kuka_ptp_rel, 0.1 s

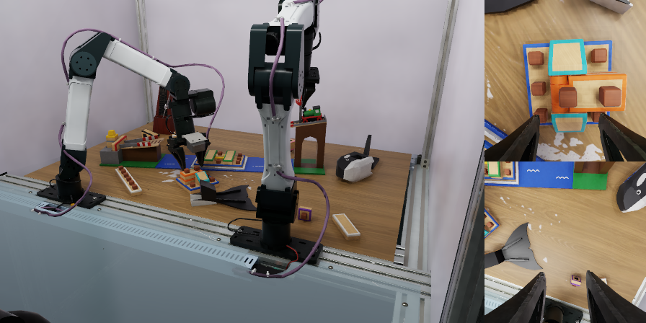R joints 7 78 93 -88 -5 -13, 255 -257 263, 27 12 -95, 35 -94 -2, 35. L joints -43 104 73 -55 14 79, 225 42 56, -11 -24 -96, -85 53 -3, 53. Camera -722 -550 503, 85 38 -37, 41 -91 0

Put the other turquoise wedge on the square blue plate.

R: GRIP(34.6)
L: PTP_REL {A1 0.00, A2 0.16, A3 0.03, A4 -0.01, A5 0.00, A6 -0.06}
L: GRIP(52.9)
